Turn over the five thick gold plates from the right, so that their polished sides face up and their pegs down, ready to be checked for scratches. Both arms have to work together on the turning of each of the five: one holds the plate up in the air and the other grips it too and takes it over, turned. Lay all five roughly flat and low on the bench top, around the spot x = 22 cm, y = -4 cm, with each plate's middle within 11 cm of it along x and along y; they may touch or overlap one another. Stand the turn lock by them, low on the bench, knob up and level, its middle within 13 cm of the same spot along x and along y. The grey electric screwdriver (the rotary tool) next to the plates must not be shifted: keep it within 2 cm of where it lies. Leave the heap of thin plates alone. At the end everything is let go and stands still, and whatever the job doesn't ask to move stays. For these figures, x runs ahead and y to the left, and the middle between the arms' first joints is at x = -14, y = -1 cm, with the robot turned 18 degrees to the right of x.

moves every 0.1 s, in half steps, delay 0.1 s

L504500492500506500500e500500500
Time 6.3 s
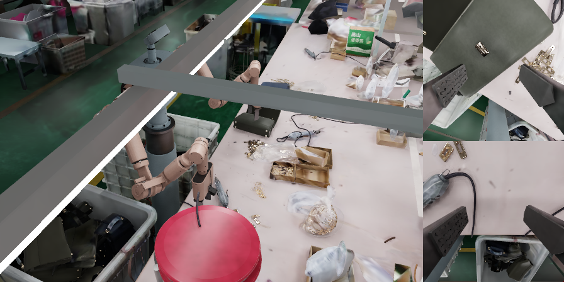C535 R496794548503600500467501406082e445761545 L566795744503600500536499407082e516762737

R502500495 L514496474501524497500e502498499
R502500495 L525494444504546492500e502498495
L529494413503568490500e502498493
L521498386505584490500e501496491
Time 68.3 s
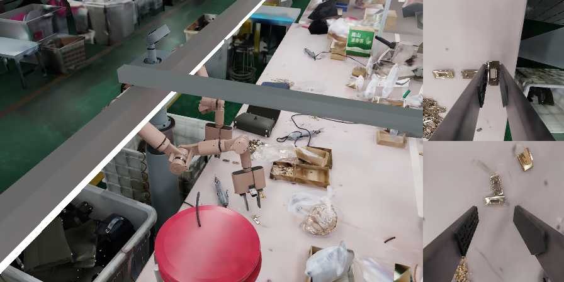C535 R553814564517593467404508474050e470751589 L510815666497600494405499531017e511766732

R505502490495504504500 L496506512508500497500e479510488
R506502494 L494506508
R504504494498502501500 L496506508
R504504494497502503500 L496506508502500499500
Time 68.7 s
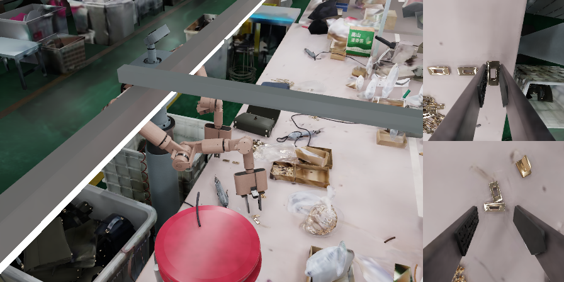C535 R554815561513592464403505476050e473747589 L510816668499600497405499530017e509767731

R502504495e508484487 L498506507
R503502497e505490483 L498504505
R504504494 L498504507502500499500e483510495
R502504495 L498504505e481510494
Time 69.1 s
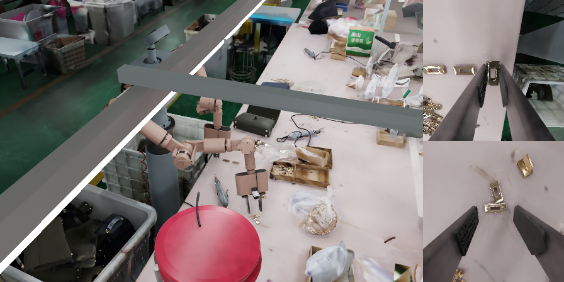C535 R554816561512592463403503476050e474744588 L510817670499600499405500531017e508767731

R501502496 L496504501
R501504497 L498504501
R501504497 L501504502
R501504497 L501504502
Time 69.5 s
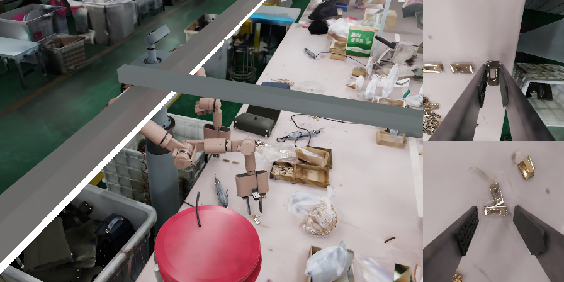C535 R555817560512592463403503476050e474744587 L509818670499600500405500530017e506769731

R502504499 L501506502
R499504498 L499506503
R499504498 L499504503e488506496
R501504497e503490490 L500504500e486506496
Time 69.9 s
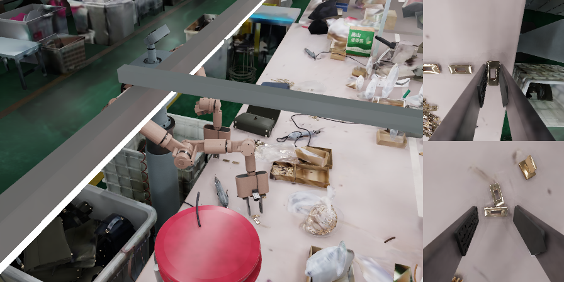C535 R555817560512592463403503476050e475743587 L509819671499600499405500530017e506769732

R501504497e505488490 L498506501
R501502496 L498504501
R502504499 L501504502
hold
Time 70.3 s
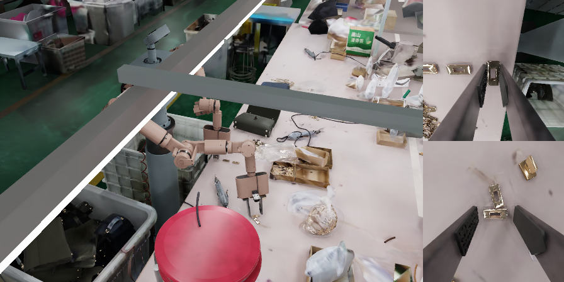C535 R555818559512592463403503477050e475743586 L509819671499600499405500530017e504770732

hold
hold
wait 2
R501502497 L500504500
R501504497498500501500 L500506500
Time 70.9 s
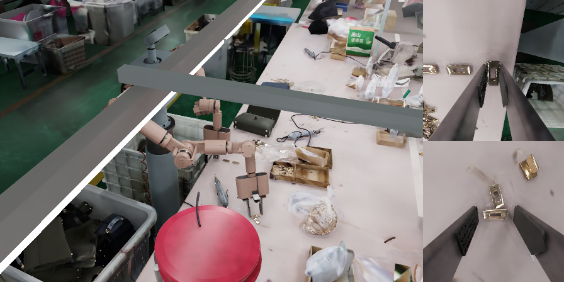C535 R555819559512592463403503476050e475743585 L509820670499600499405500530017e504771732

R499504498 L500504500
R501504497 L500504500
R501504497 L500506500
R499504498 L500506500
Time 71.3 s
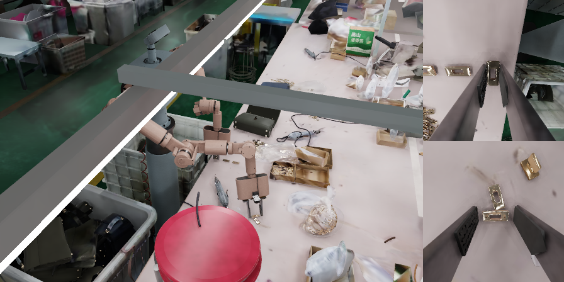C535 R555820558512592462403503477050e475742585 L509821670499600499405500530017e504771732

hold
R501502497 L501502502e489504493
R501504497498500501500 L501504502e487504494
L498506501
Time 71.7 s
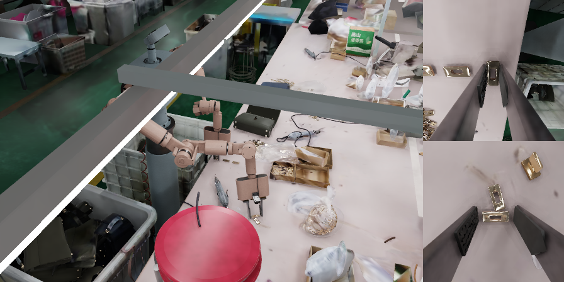C535 R555821558512592462403502477050e475742585 L510822671500600499405500531017e503772733

R502502499 L500506500
R501504497 L502504499
R502504499 L502504499502500499500
R502504499 L501504502
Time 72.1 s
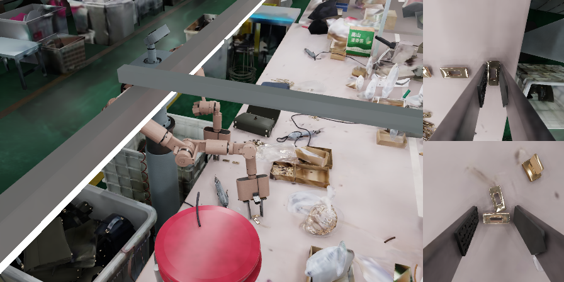C535 R555821557511591461403502476050e476740586 L509823671499600499405499530017e503772733

Re499500490
Re498502488
hold
hold
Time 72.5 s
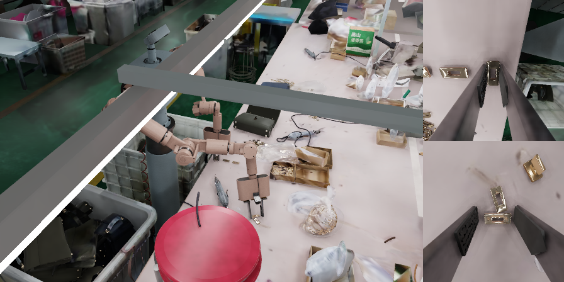C535 R556821557512591461403502476050e476739585 L509823671499600500405499530017e503772732

hold
R500500500500500500481 L502502499500502500514
R500500500500500500481 L502502499500502500514
R500500500500500500493 L501500497500500500507
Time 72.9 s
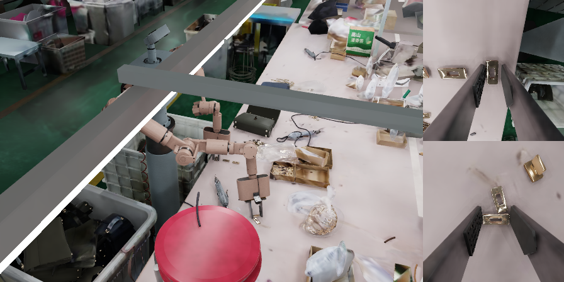C535 R556821557512591461403503476038e476739585 L508823671499600500405499530027e503772732

R500500500500500500494 L500500500500500500500
R500500500500500500494 L500500500
R500500500500500500494 L507506502
R500500500500500500504 L504502501
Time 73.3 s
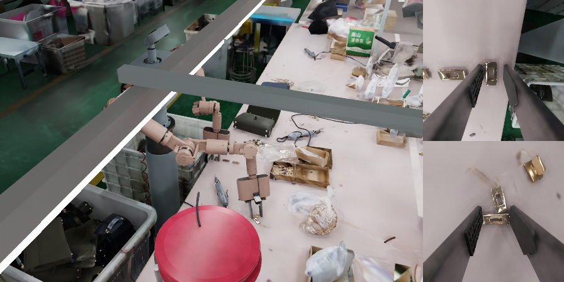C535 R556821557512591461403503476038e476739585 L508823670498600499405498530031e503772732

hold
hold
R499488503 L503490501
R498478507 L503478501
R496478512502498499500 L504476492
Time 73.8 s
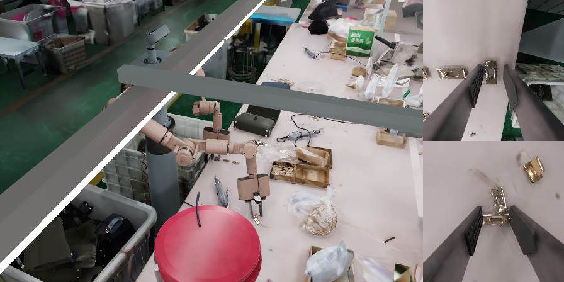C535 R556820557512591461403503476038e476740585 L508823671498600500405498530031e503772732

R491482516503496497500 L505478483496500499500
R487488517506494494500 L505482479490500501500
R486492520510492492500 L505484477489500504500
R486492520516490490500 L506486476485500505500
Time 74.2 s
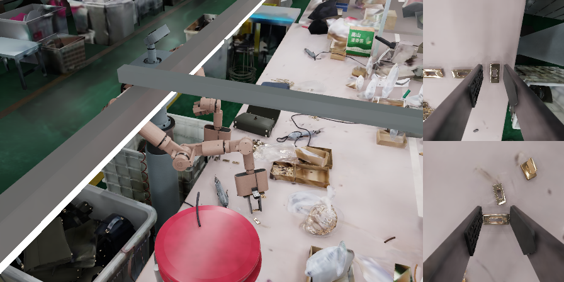C535 R555815561517592465404508473038e471748583 L509818667497600496405499530031e504770731

R484492521517488488500 L508488474480500505500
R483494519517486488500 L508490476479500506500
R483494519517486488500 L508490476479500507500
R486494520519488487500 L507490478481498507500e515506529
